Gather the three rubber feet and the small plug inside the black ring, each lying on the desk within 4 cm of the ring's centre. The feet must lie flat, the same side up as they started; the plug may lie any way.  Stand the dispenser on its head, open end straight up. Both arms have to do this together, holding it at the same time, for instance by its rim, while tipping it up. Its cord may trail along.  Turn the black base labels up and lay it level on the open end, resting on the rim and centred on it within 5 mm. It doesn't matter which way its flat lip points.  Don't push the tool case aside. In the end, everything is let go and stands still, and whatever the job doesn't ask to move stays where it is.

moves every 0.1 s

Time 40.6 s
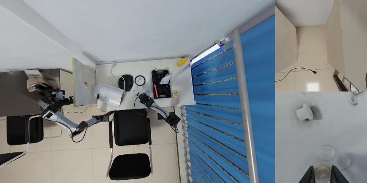C587 R512789251470593522555498584018 L342722253499587549600500504098

R499507525495495496490
R496504529496495497490
R493503539496495498490
R497504532497496499490
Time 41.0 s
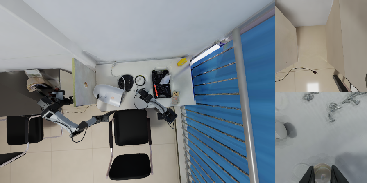C587 R511790262472594521554498584018 L342722253499587549600500504098

R497503529496496498490
R495502529495495498490
R492500537495495498490
R496501530495496498490
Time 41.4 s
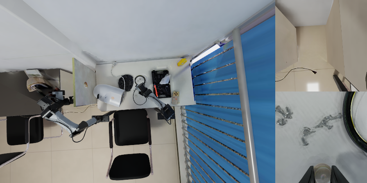C587 R509789275473594520553497584018 L342722253499587549600500504098

R499500528495496498490
R498499527495496499490
R496496534496496499490
R499498526496497499490
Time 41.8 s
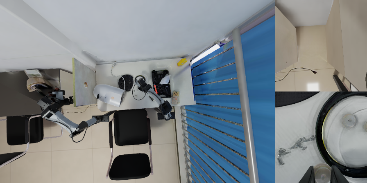C587 R508787287473594521553497585018 L342722253499587549600500504098

R501508523495497499490
R502516518495497499490
R501520520495497500490
R501517514495497500490
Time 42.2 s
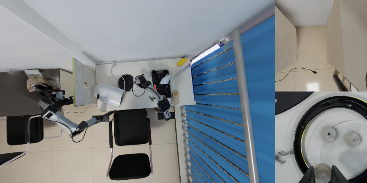C587 R508789295474594520553497585018 L342722253499587549600500504098

R500516508496497500490
R499516504497497501490
R498518501497497501490
R498519502497497501490
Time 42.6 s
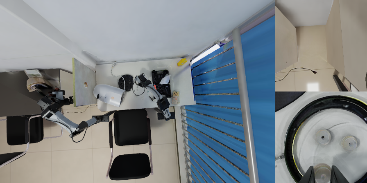C587 R508792296474595519553497585018 L342722253499587549600500504098

R499518502497498501490
R500518501497498501490
R500518500497498501490
R500520499497498501490
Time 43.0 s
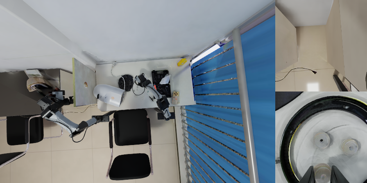C587 R508794297474594519552497585018 L342722253499587549600500504098

R501522498497498501490
R501520498497498501490
R500516499497498501490
R500513500497498501490
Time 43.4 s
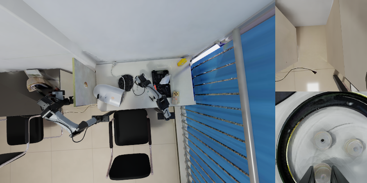C587 R508796297474594519552497585018 L342722253499587549600500504098

R500512500497498501490
R500512499496498501490
R500512499496498500490
R500512499496498500490
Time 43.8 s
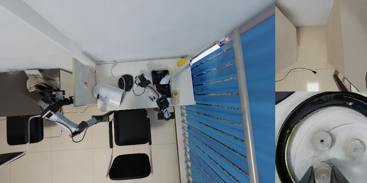C587 R508797297474595519552498585018 L342722253499587549600500504098

R500510499497498501515
R500508499497498501515
R499507499497498501513
R499507499497498501500
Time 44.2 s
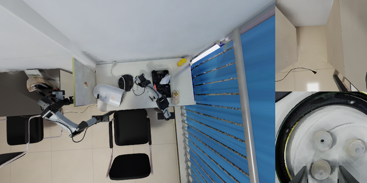C587 R508797297474595519552498585032 L342722253499587549600500504098

R500507499497498501500
R500507499497498501500
R500507499497498501500
R500507499497498501500
R499507499497498501500
R500507500
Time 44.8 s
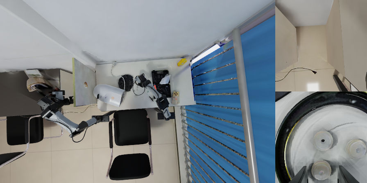C587 R509798297473595517552499586032 L342722253499587549600500504098

R499505500
R499502500
R498502500
R498501500
R499502500
R499501500
R499501500
R499502500
R499501500
R499501500
R499502500
R499502500
R499502500
R499502500
R499501500
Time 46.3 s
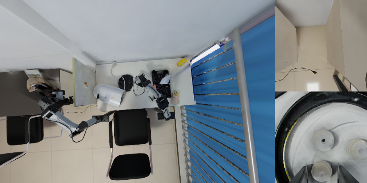C587 R508799296473595517551500586032 L342722253499587549600500504098

R499501501
hold
hold
hold
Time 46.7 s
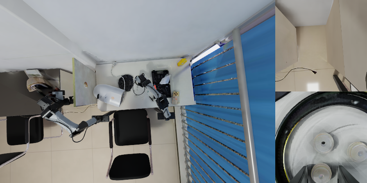C587 R508799297472595517551500586032 L342722253499587549600500504098

hold
hold
hold
hold
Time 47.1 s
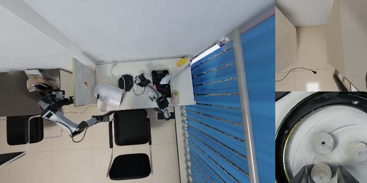C587 R508799297472595516551500586032 L342722253499587549600500504098

R500495499
R501489499
R500480499
R500472500
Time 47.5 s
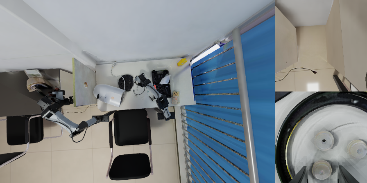C587 R508797297473595515551501586032 L342722253499587549600500504098

R499464500
R500458500
R497459490501499500506
R494460480501498500506
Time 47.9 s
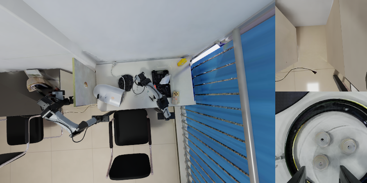C587 R508790297474596514551502586036 L342722253499587549600500504098

R490471467
R486479459502497501500
R485489454503497501500
R484494458504498502500
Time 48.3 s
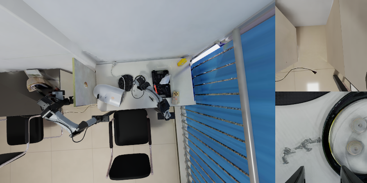C587 R505789283475596509546504589037 L342722253499587549600500504098

R484494463505499503500
R483491466507500504500
R486486479508501504500
R485485478508500504500
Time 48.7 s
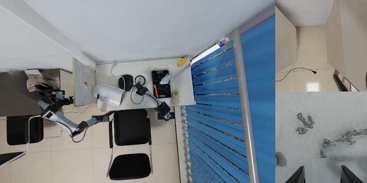C587 R502792270475597507542504591037 L342722253499587549600500504098

R484486476507501505500
R486489471506501504500
R486488476506500504500
R487489482506501504500
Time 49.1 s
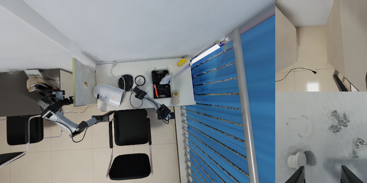C587 R498793260474596507539504592037 L342722253499587549600500504098

R490489487506502504500
R493491488506502504500
R493490488505502504500
R493488491505501504500
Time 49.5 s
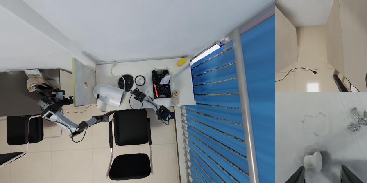C587 R497794256474596507539503592037 L342722253499587549600500504098

R493487495505502504500
R494489497506502504500
R496491497505502504500
R496493496505502503500
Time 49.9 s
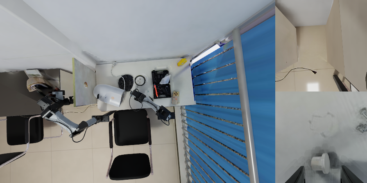C587 R496795254474596508538503592038 L342722253499587549600500504098

R496493497505502503500
R495491499505502504500
R496490500505501503500
R497489501505502503500
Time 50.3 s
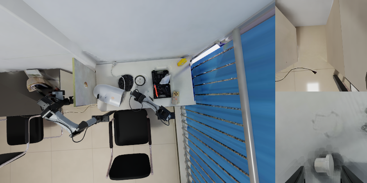C587 R496796253473596508538503592038 L342722253499587549600500504098

R497488501505502503500
R497488501505502503500
R497489500505501503500
R497488500504501503500
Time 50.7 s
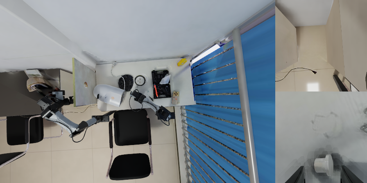C587 R496796253473596509539502592038 L342722253499587549600500504098

R497489501504501503500
R497490502503501503500
R498490502503501502500
R498491501503501502500
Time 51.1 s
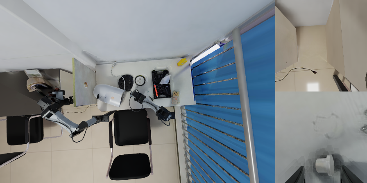C587 R496796253472596510538502592038 L342722253499587549600500504098

R498491501503501502500
R498491501503501502500
R498491501503501502500
R498491501503501502500
R498492501503501502500
R499494501
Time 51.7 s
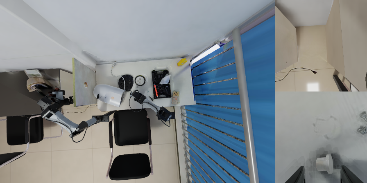C587 R495794253471595512539500592038 L342722253499587549600500504098

R500498501
hold
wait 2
R501504500
R501506499
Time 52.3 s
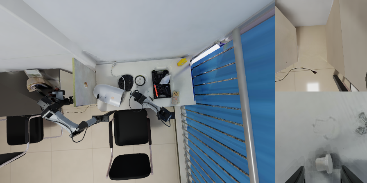C587 R495794253471595513539500592038 L342722253499587549600500504098

R501508499
R501508500
R500509500
R500511500
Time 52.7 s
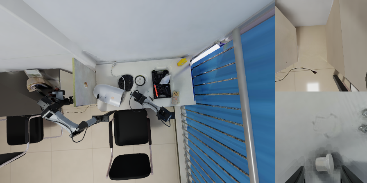C587 R496795253470595513539500592038 L342722253499587549600500504098

R499512500
R499512500
R500513500
R501516500
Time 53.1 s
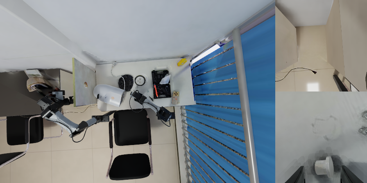C587 R495796253469594514539499592038 L342722253499587549600500504098

R502518499
R502519499
R503520498498500498500
R504521498498500497500
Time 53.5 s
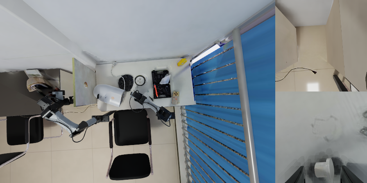C587 R495797253468594514539499592038 L342722253499587549600500504098

R505521497498500497500
R505521498498500497500
R505521498498500497500
R505520498498500497500
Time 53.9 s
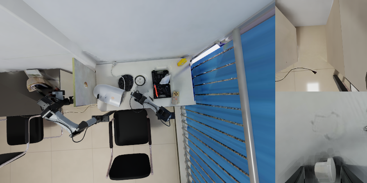C587 R496799253468594515539499592038 L342722253499587549600500504098

R500500500500500500500
R500500500
hold
hold
R501501500500500500462
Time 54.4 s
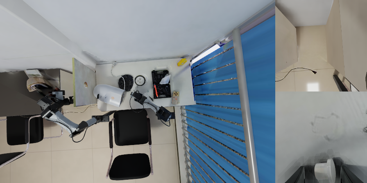C587 R496799253468593515539499592027 L342722253499587549600500504098

R501501500500500500462
R501501500500500500484
R501502500500500500484
R500501500500500500484
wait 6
R500495500
R500489501
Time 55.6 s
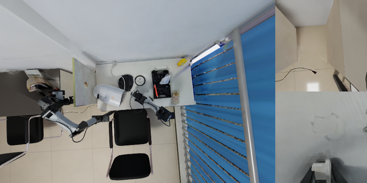C587 R496799253468593515539499592016 L342722253499587549600500504098

R502478507499499499490
R503466513499497499490
R506468527499494500490
R512477537499492499490
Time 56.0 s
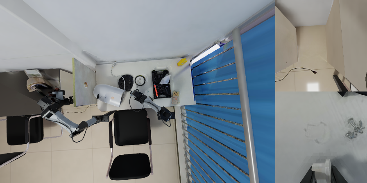C587 R496791258467593515538498592016 L342722253499587549600500504098

R518491536497490498490
R518502534496488497490
R517512531494485496490
R516515531493485496490
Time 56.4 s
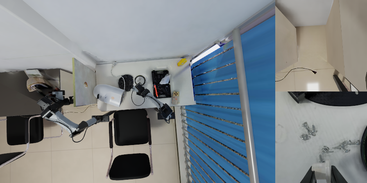C587 R501788273467594514533497594016 L342722253499587549600500504098

R511512519494487497490
R510507520495487497490
R510504522494487497490
R510503531494486498490
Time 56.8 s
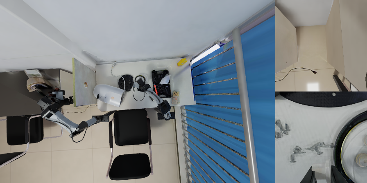C587 R503788283468594511524497597016 L342722253499587549600500504098

R512506520494490498490
R517506518494490498490
R516504518493488498490
R513500527494487499490
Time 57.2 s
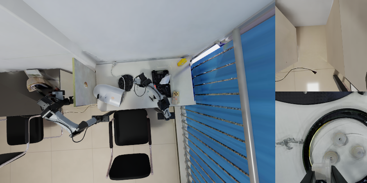C587 R507786295468594509517496598016 L342722253499587549600500504098

R515511524494488500490
R520522514493490499490
R517530504492491499490
R509525499493492499490
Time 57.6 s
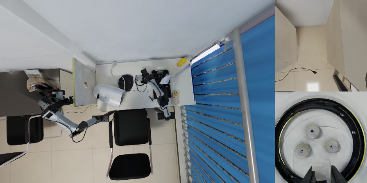C587 R512789303469595507511497599016 L342722253499587549600500504098

R503522497495493501490
R500519497495495502490
R501520497496496502490
R502523497495497502490
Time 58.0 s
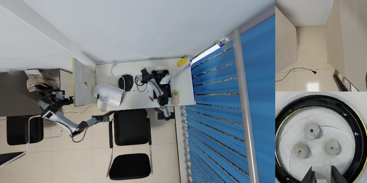C587 R512791303469595506507497600016 L342722253499587549600500504098

R503522497495498501490
R502522497495498501490
R502523496495498501490
R503526495495498501490
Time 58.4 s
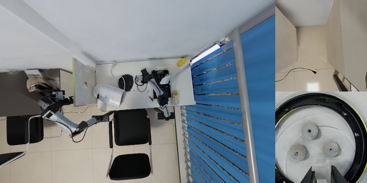C587 R512793303468595506507496600016 L342722253499587549600500504098

R503526494494498501490
R502523495494498501490
R502518496495498501490
R502516496495498501490
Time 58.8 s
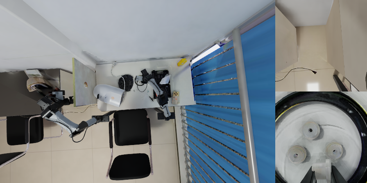C587 R512795303468595505507497600016 L342722253499587549600500504098

R502515496495498501490
R502515496495498501490
R502515495495498501490
R502515495495498501517
R502515495495499501517
R503515495495499501515
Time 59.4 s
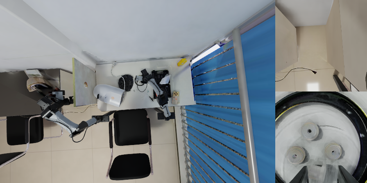C587 R512795303468595506507496600032 L342722253499587549600500504098

R503515495494499501500
R503514495494499501500
R503513495495499501500
R502513495495498501500
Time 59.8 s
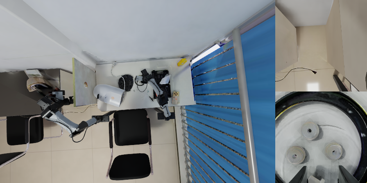C587 R512795303468595506507496600032 L342722253499587549600500504098

R502514495495498501500
R502513495495498501500
R502513495495499501500
R502513495495499501500
R502513495495499501500
R503513495494499501500
R503513494494499501500
R503513495495499500500
R502511495495498500500
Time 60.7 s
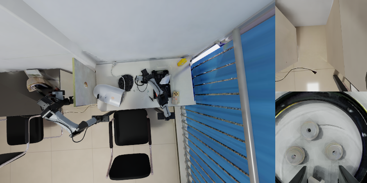C587 R512796303468595505507497600032 L342722253499587549600500504098

R502511495496498500500
R502510495496498500500
R502509495496499500500
R502509495496499500500
R502509495496499500500
R502509495496499500500
R502509495496499500500
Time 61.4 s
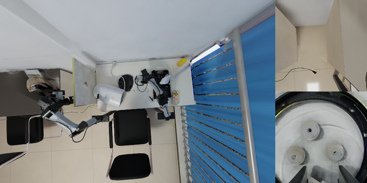C587 R512797303468595504506498600032 L342722253499587549600500504098

R502508495496499500500
R502507496497499500500
R501503498
hold
